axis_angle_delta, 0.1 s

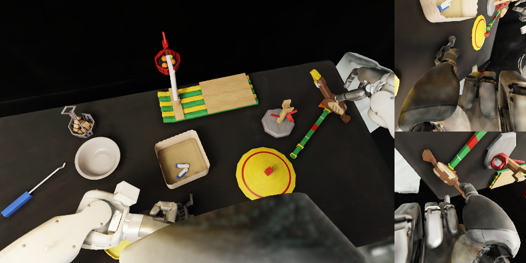R 528 -475 101, 18 9 -98, -60 80 -4, 41, tips -58 -65 202, -54 -115 202, -28 -75 100, -8 -78 94, 10 -86 82. L 287 38 92, 45 -75 -48, -66 -64 39, 56, tips -53 64 198, -52 130 198, -26 77 97, -6 80 93, 13 86 84. Camera 180 34 788, 41 -8 -91, -20 -98 0

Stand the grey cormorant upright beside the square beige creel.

right position: 0.0 0.0 0.0; rotation: -0.65 0.63 0.44 0.1; gripper: 4.4; thumb: 0.0 0.0 0.0; index: 0.0 0.0 0.0; ring: 0.0 0.0 0.0
left position: 0.0 0.0 0.0; gripper: 5.5; thumb: 0.0 0.0 0.0; index: 0.0 -0.1 0.0
